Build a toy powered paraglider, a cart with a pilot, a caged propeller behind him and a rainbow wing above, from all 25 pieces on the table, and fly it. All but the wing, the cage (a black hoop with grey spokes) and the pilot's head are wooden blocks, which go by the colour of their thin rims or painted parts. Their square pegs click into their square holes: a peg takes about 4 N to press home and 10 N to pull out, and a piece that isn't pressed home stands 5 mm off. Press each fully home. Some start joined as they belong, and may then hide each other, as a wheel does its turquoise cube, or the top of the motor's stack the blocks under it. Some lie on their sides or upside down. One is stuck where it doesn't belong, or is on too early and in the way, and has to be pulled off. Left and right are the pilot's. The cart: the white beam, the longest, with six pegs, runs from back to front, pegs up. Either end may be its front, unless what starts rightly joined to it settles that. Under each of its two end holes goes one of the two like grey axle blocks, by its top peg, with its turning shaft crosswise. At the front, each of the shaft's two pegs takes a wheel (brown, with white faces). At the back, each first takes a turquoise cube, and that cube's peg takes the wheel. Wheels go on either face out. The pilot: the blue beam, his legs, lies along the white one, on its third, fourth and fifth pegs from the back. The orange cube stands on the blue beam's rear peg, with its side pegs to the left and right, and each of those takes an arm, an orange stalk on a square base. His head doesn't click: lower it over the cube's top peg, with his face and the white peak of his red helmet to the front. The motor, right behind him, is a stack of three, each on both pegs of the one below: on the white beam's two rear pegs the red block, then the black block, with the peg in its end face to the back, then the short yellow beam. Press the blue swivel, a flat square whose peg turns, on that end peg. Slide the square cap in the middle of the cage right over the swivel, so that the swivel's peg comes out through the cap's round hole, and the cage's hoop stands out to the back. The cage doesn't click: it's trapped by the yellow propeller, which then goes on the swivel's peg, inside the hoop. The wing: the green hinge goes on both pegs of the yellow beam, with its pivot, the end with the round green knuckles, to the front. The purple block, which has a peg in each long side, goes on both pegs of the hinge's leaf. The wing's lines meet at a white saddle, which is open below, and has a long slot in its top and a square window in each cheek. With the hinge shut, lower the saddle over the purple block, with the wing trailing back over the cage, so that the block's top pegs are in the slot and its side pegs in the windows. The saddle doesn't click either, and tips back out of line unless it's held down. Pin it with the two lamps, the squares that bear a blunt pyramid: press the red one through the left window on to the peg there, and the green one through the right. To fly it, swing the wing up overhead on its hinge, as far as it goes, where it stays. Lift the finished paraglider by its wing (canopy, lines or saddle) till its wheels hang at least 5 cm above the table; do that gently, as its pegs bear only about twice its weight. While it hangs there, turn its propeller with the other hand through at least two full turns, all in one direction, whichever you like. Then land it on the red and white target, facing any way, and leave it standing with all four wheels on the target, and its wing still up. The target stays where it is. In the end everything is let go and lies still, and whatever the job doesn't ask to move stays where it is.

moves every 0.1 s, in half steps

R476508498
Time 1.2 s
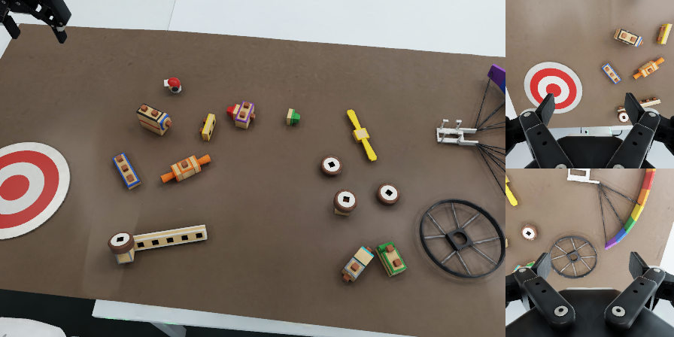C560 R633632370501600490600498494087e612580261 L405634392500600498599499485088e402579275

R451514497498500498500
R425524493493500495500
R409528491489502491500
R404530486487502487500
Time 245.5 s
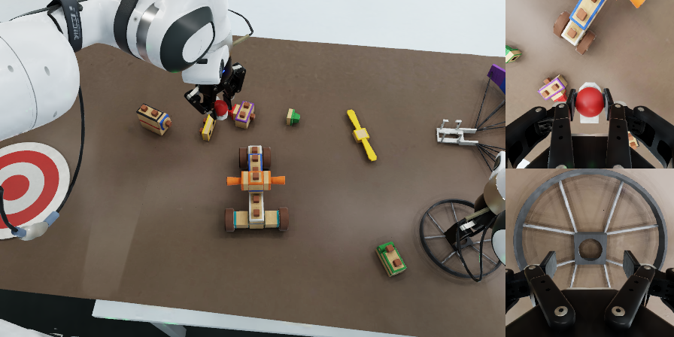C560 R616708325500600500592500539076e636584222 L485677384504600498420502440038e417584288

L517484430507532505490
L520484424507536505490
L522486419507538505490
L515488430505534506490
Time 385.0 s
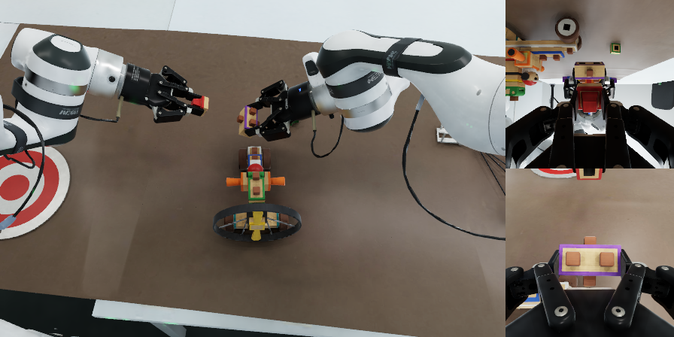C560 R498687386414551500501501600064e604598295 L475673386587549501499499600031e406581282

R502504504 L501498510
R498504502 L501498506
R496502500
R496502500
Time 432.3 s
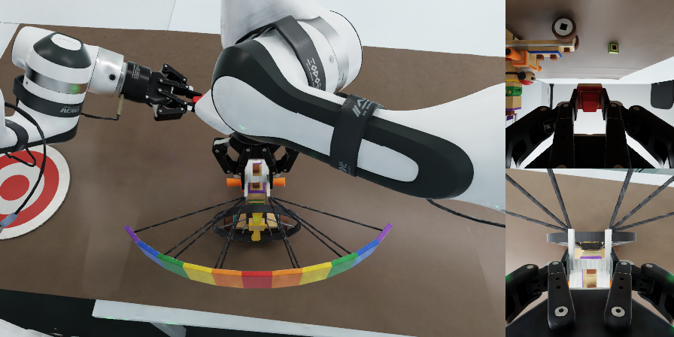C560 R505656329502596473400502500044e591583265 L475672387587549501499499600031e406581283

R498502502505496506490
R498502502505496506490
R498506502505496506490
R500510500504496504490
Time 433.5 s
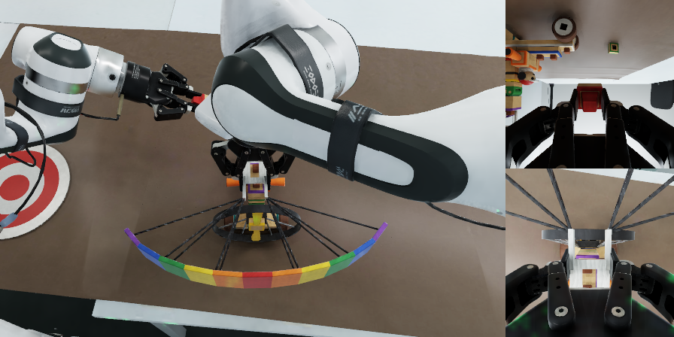C560 R504658329500597474400500497044e591583264 L475672387587549501499499600031e406581283

R506496497
R506496495
R504498496
hold
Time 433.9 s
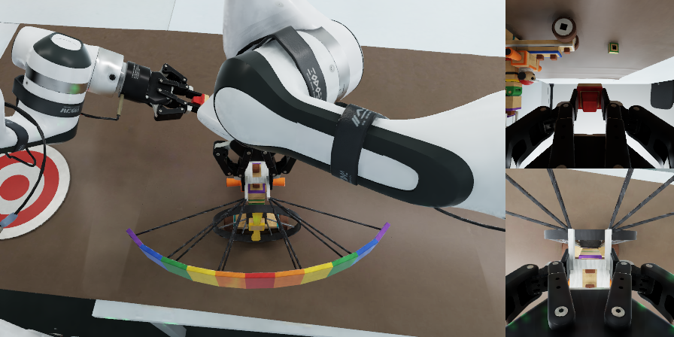C560 R505658329501597475400500497044e591582263 L475672387587549501499499600031e406581283

hold
R498504500
R496504500
R496502500
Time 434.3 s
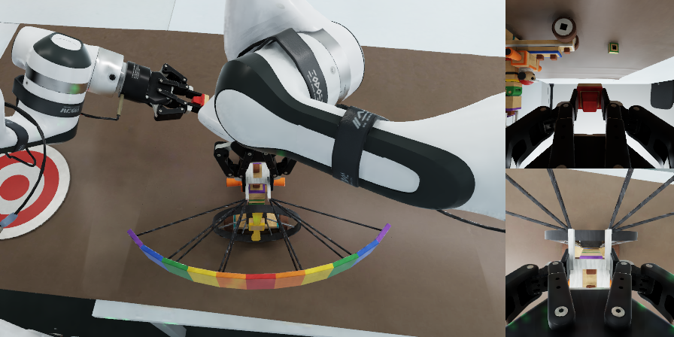C560 R505658329501597475400500497044e592582263 L475672387587549501499499600031e406581283

R496502500
R496502500
R496502500
R498502502
R498504502
R498504502
R498504502
R498506502
R498506502
R498506502
R498508500
R498510500
R498508500
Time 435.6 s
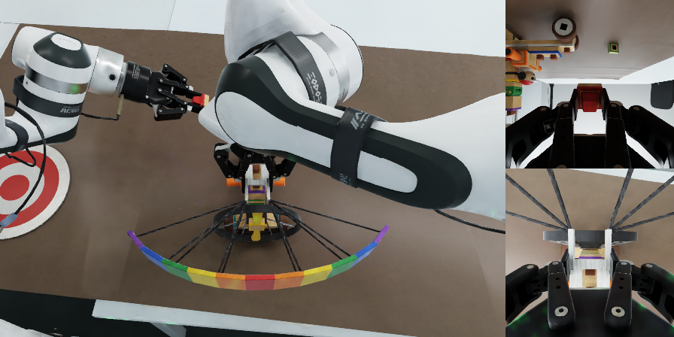C560 R505660329500597475400499498044e591582263 L475672387587549501499499600031e406581283

R498504500
hold
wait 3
R498506500
R498512500
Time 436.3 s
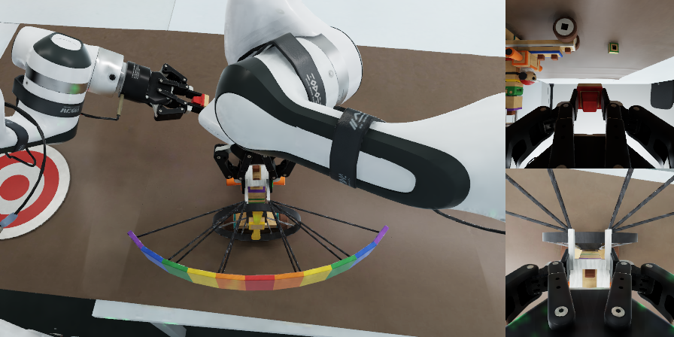C560 R505660329500597475400500498044e591582263 L475672387587549501499499600031e406581283

R498518500
R500522500
R500520500
R500516500
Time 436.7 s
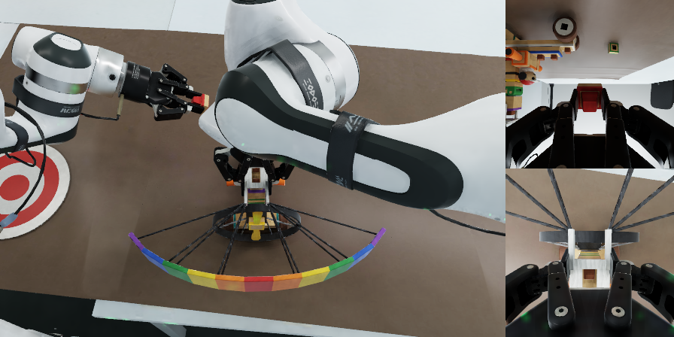C560 R504663329500597475400499498044e591582264 L475672387587549501499499600031e406581283

R502512500
R502512500
R502510500
R502510500
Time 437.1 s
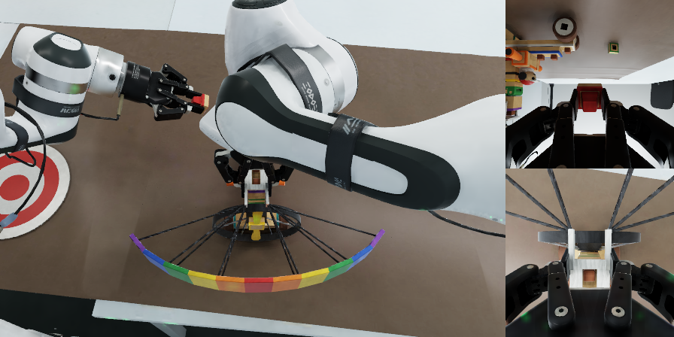C560 R504665329500597475400499498044e591582264 L475672387587549501499499600031e406581283

R502508500
R502508500
R502508500
R502508500
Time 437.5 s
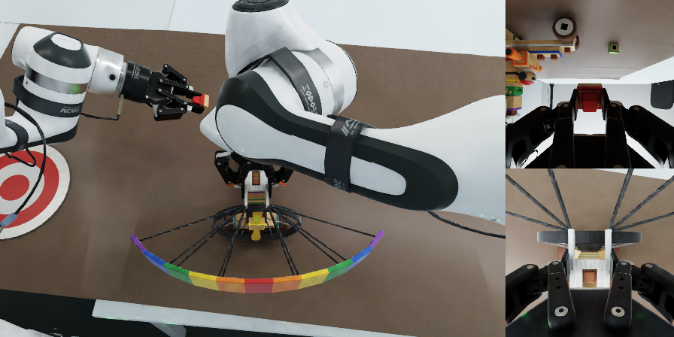C560 R504665329500597475400499498044e591583264 L475672387587549501499499600031e406581283

R502510500502500500490
R500510502506500499490
R500512502508500501490
R502512500510500499490
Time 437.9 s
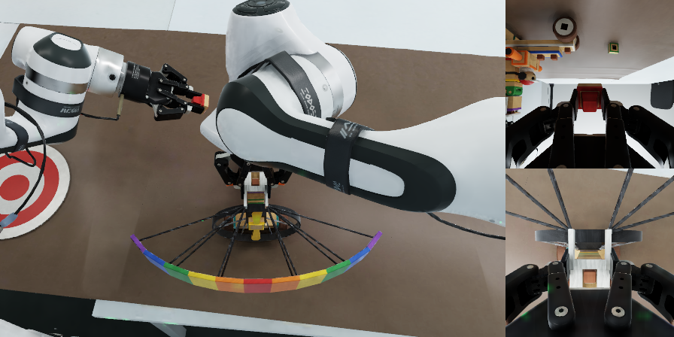C560 R504667329499597475400499498044e591583264 L475672387587549501499499600031e406581283

R504510498510500499490
R506502497510500499490
R508498497508500497490
R508498499508500497490
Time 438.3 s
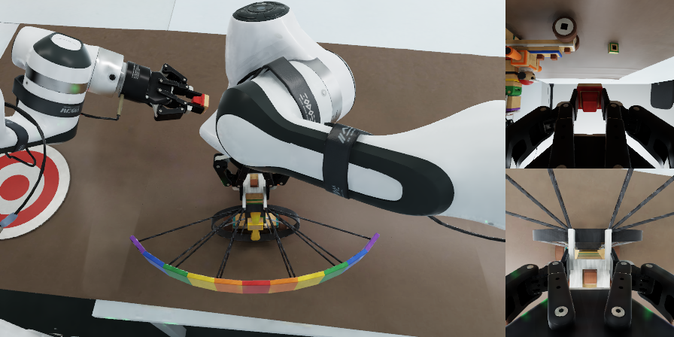C560 R503668329499597476400498498044e591582263 L475672387587549501499499600031e406581283

R508498499508500497490
R508498499508500497490
R508498499506500497490
R508498497
